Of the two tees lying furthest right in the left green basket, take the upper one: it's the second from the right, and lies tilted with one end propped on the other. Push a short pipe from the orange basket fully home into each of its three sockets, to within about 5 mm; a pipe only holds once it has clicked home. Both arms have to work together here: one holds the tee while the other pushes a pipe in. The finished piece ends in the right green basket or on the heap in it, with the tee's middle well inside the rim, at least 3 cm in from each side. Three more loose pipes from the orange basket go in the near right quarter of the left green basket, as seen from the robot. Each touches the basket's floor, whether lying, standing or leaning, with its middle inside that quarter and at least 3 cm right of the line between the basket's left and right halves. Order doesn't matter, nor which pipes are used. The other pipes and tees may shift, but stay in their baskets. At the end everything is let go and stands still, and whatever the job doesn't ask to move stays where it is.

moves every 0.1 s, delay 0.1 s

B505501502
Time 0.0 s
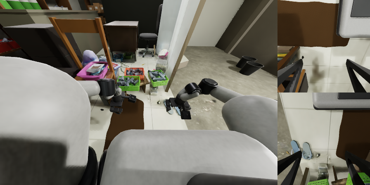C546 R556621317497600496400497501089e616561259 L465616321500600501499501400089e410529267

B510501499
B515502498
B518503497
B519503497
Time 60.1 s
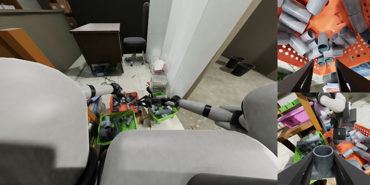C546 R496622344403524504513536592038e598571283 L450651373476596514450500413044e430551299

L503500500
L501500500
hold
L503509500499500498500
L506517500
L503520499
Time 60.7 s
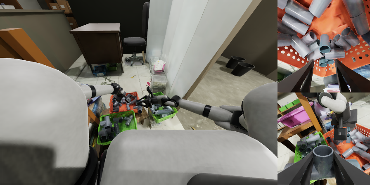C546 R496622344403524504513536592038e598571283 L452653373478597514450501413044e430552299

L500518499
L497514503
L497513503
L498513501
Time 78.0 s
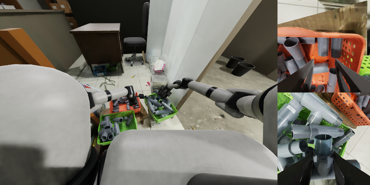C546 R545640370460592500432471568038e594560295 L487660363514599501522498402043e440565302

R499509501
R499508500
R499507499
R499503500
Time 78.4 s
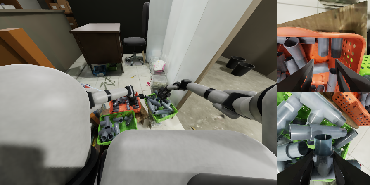C546 R545643370460592500432471568038e593562295 L487660363514599501522498402043e440565302

R499501501
R499501500500501500514
R500500500500501500514
R501500500500501500513
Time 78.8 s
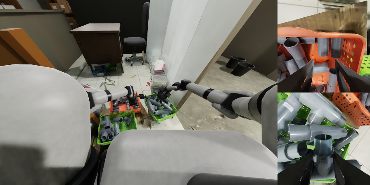C546 R545643370460592500433470568043e592562295 L487660363514599501522498402043e440565302

R500501499
hold
hold
R502501499
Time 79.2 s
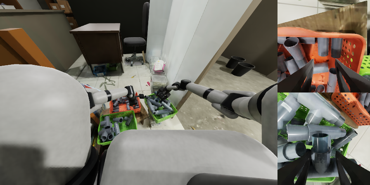C546 R545643370459591501433470568050e592562295 L487660363514599501522498402043e440565302

R503496499
R505490499
R507486500
R507487502
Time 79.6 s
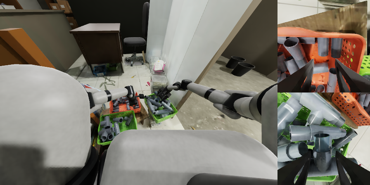C546 R545641370459591501434469568050e594561295 L487660363514599501522498402043e440565302

R507487501
R506486499
R506484500
R507484501
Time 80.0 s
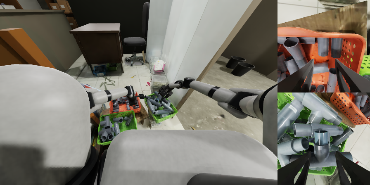C546 R547636370458591501434469568050e596558294 L487660363514599501522498402043e440565302

R506485500
R505485500
R506483502
R507481502
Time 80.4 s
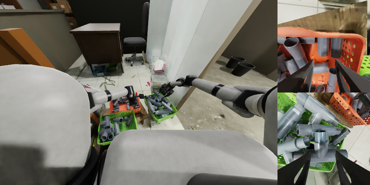C546 R548631369458591500433469568050e598555293 L487660363514599501522498402043e440565302

R508481503
R500500500500500500500 B500500500
R500500500
R504504502
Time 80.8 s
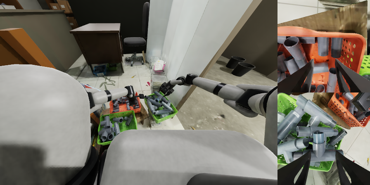C546 R546629369457590500433469568050e598554292 L487660363514599501522498402043e440565302

R504503502
R502502502
hold
hold
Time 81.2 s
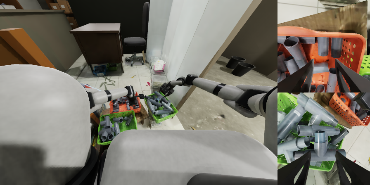C546 R548630369458591500433469568050e598554292 L487660363514599501522498402043e440565302

hold
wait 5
R498498496
R496497492
R497497490
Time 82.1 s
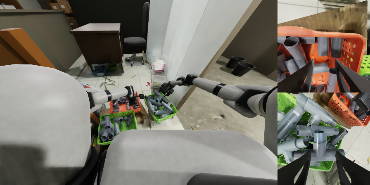C546 R547629368458591500433469567050e598554292 L487660363514599501522498402043e440565302

R499498492
R500497494
R499496494
R499496494
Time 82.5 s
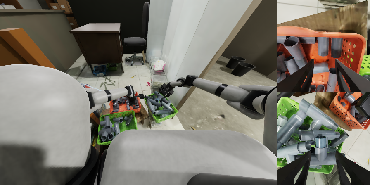C546 R545629365458591500433469567050e600553290 L487660363514599501522498402043e440565302

R499496495
R499497495
R500497496
R500497497
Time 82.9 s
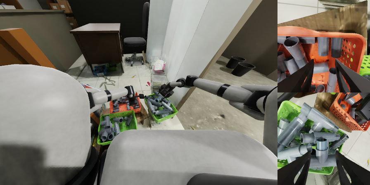C546 R544629363458591500433469567050e601552289 L487660363514599501522498402043e440565302

R500497497
R499497496
R499496495
R499496495
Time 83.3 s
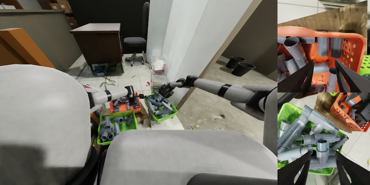C546 R544628362458591500433469567050e602551289 L487660363514599501522498402043e440565302

R499497496
R499497496
R499497495
R500497496
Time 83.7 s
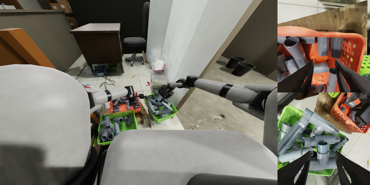C546 R543628360458591500433469567050e603550288 L487660363514599501522498402043e440565302

R501497498
R501498499
R500498499
R500498499
R500498499
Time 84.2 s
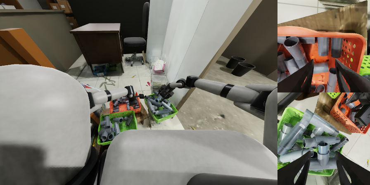C546 R543627360458591500433469567050e603550287 L487660363514599501522498402043e440565302

hold
hold
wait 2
L500505501501500501500
L501510502502500502500
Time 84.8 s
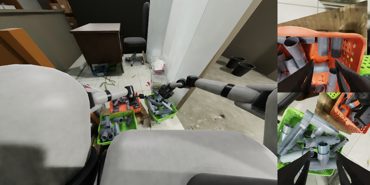C546 R543627359458591500433469568050e603549287 L487660363514599501522498402043e440565302

L502514502
L504517499
L503516500
L503514501
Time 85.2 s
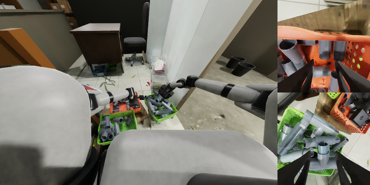C546 R543627359458591500433469568050e603549287 L487665363511599502522500403043e442567302

L504513501
L504513500
L504512500
L504511500
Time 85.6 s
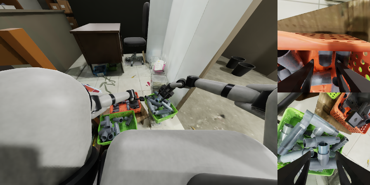C546 R543627359458591500433469568050e603549287 L488670364512599502522500403043e445570302

L503509502
L503509502
L502507502
L502505502
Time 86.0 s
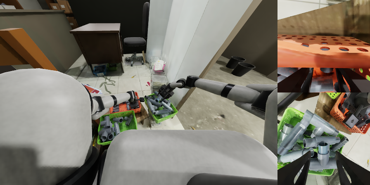C546 R543627359458591500433469568050e603549287 L488673365511599503522500403043e447572302

L502502501500500499460
L502501500500500499460
L502502498499500499471
L502502498499500499471
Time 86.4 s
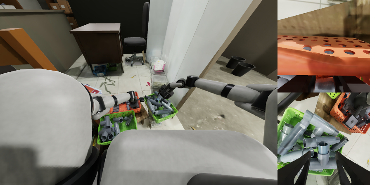C546 R543627359458591500433469568050e603549287 L488674365512599503523500403030e448573302

L502501499500500499471
L501479499
L500457498
L496444500
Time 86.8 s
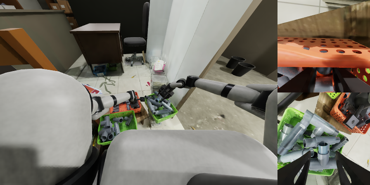C546 R543627359458591500433469568050e603549287 L490669364513599503522500403029e446571302

L493444500
L492461490499505501490
L492477483500510500490
L492490477500514499490
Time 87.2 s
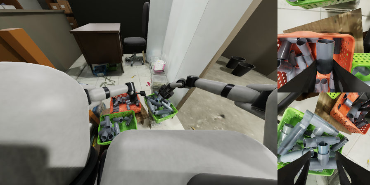C546 R543627359458591500433469568050e603549287 L489650364514599505517502402029e436560302

L494494476501516498490
L493496477502517499490
L492497477502518499490
L493498475502518499490
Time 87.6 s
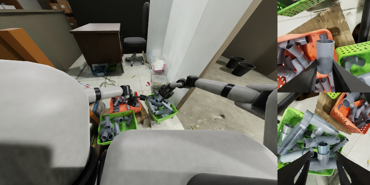C546 R543627359458591500433469568050e603549287 L488648354518598503493504400029e429554297

L493498475502518499490
L493498476502518498490
L493498477502517498490
L492498476502517499490
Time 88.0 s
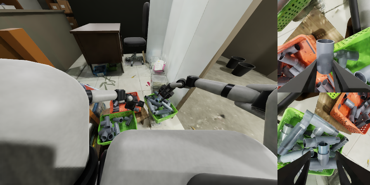C546 R543627359458591500433469568050e603549287 L487648343523597500467508406029e423549292

L494498475503518499490
L495498476503518498490
L495498477503517498490
L495498477503517498490
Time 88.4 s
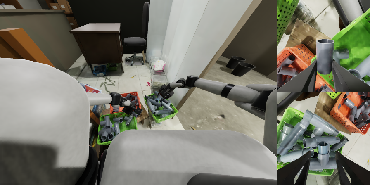C546 R543627359458591500433469568050e603549287 L486648333525597497444512418029e419545288

L496497477503517497490
L495498477503517497490
L495498477503518498490
L496501479503518498490
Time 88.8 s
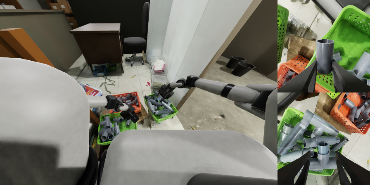C546 R543627359458591500433469568050e603549287 L484648323528596493425517436029e417542285

L498503482503517497490
L497514484502512498490
L495523486501507500490
L497518489500504500490
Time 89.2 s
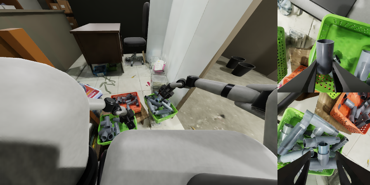C546 R543627359458591500433469568050e603549287 L483651316529595491414521453029e417542284

L503515492
L502516499
L501518499
L502514499
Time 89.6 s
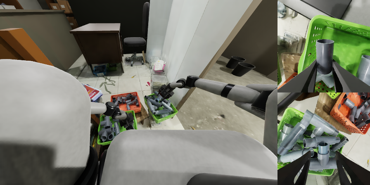C546 R543627359458591500433469568050e603549287 L483658313528595489413521455029e418546285

L502510502
L501507503
L501506503
L501506503
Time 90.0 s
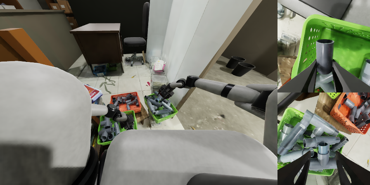C546 R543627359458591500433469568050e603549287 L483662312528595489413521456029e419550286

L501505503
L501505503
L500505503
L501503502
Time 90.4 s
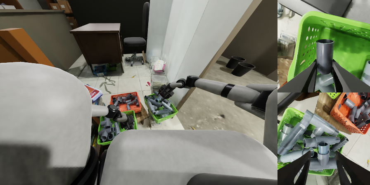C546 R543627359458591500433469568050e603549287 L483665312528595489413521455029e419551287

L501501502
L501500503
L501500503
L501500502
L501500502
L500500502
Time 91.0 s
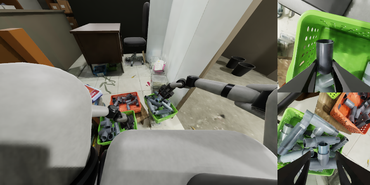C546 R543627359458591500433469568050e603549287 L483665312529595489413521456029e420552287

hold
hold
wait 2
L503509503506500495490
L505518505512501491490
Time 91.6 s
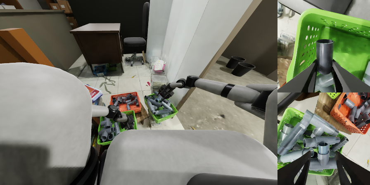C546 R543627359458591500433469568050e603549287 L484666313530595491413524456029e420553287

L502520499507500494490
L501516496
L502508500
L501503502
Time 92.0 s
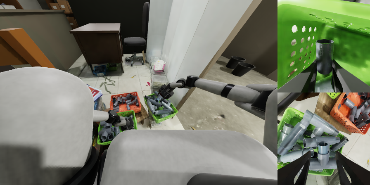C546 R543627359458591500433469568050e603549287 L484673313537593498415533459029e420558286

L500501500500500500514
L499501500500500500512
L500500500500500500511
hold
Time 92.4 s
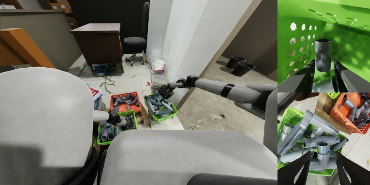C546 R543627359458591500433469568050e603549287 L484673314537593499415533459039e421558286

hold
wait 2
L495482500
L491465500
L490450503
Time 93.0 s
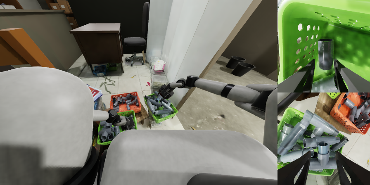C546 R543627359458591500433469568050e603549287 L485669315539592500416535460040e420555285

L491448500
L496455505498497501500
L495465514498494501500
L494479519497488500500
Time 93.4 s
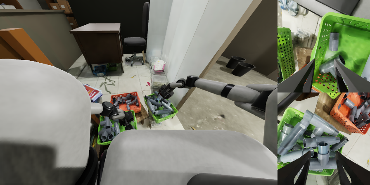C546 R543627359458591500433469568050e603549287 L484650317538592500417535457040e415542282

L495486523496483499500
L495493526495481500500
L494496527495481500500
L494499528495481499500
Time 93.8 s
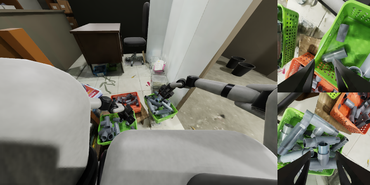C546 R543627359458591500433469568050e603549287 L483644327539592504429533438040e415539282

L495501527494481498500
L497502527494481498500
L497502528495481499500
L497504527495482499500
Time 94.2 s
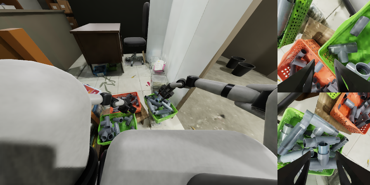C546 R543627359458591500433469568050e603549287 L481643340540591510450531419040e416542284

L497505526494482498500
L497507526494481498500
L498508526494481498500
L499509525494482498500
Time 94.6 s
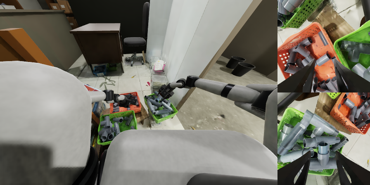C546 R543627359458591500433469568050e603549287 L480645353538591516474527407040e418547287

L499510525494482498500
L500511525494482498500
L500511525494482498500
L501511523494483497500
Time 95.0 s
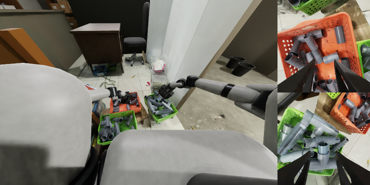C546 R543627359458591500433469568050e603549287 L478648366535591521501522402040e423554292

L501510519495485497500
L502509513495489498500
L504510508496493499500
L505510505497495499500
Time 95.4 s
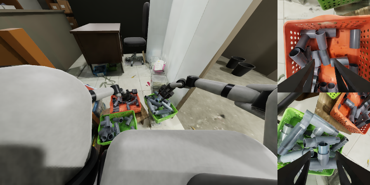C546 R543627359458591500433469568050e603549287 L478651374533592523519517403040e428559296

L505511502498497499500
L503510502498497499500
L502507502
L501505503
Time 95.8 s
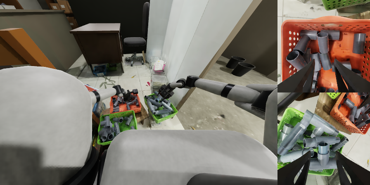C546 R543627359458591500433469568050e603549287 L480655376533592523524515404040e431562297

L501505502499498500500
L501505501
L502505501
L500505502499499500500
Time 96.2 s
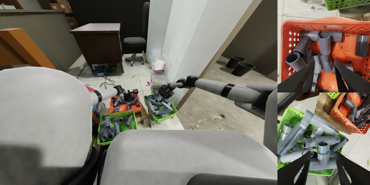C546 R543627359458591500433469568050e603549287 L480656377533592523526515405040e433564298

L500503501
L501501499
L500501498
hold
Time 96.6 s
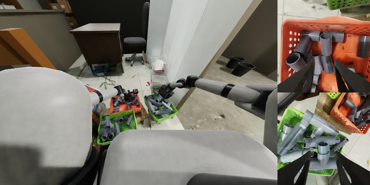C546 R543627359458591500433469568050e603549287 L480657378533592523527514405040e434565298

hold
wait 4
L502508497499497495500
L504516494499495491500
L505520495499496493500
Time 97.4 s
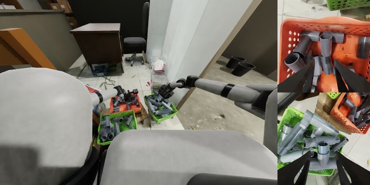C546 R543627359458591500433469568050e603549287 L480659378536591523529513405040e434566298

L506518499499498497500
L509511506
L511508508
L509509505
